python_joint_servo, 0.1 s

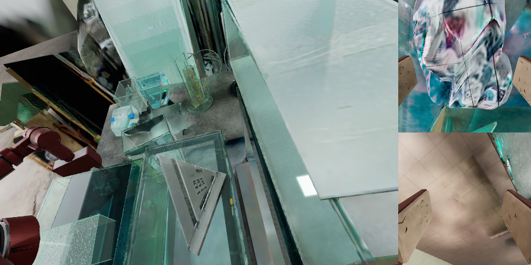R joints 96 64 -25 -102 140 102 -28, 349 -348 487, 5 -22 -97, 100 0 6, 54. L joints -54 -25 37 -106 -76 80 -47, 320 758 87, 1 0 -100, 78 -63 0, 74. Base. Head 34 54. Camera 311 36 678, 45 50 -74, 49 -83 -26
right.servo_j([1.683, 1.113, -0.434, -1.781, 2.447, 1.775, -0.486])
right.gripper.move(0.054)
left.servo_j([-0.942, -0.443, 0.645, -1.854, -1.325, 1.390, -0.813])
left.gripper.move(0.074)
base.move(0.000, 0.000, 0.000)
head.move(0.599, 0.948)

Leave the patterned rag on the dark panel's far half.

right.gripper.move(0.053)
left.servo_j([-0.941, -0.443, 0.678, -1.849, -1.316, 1.357, -0.815])
head.move(0.598, 0.949)
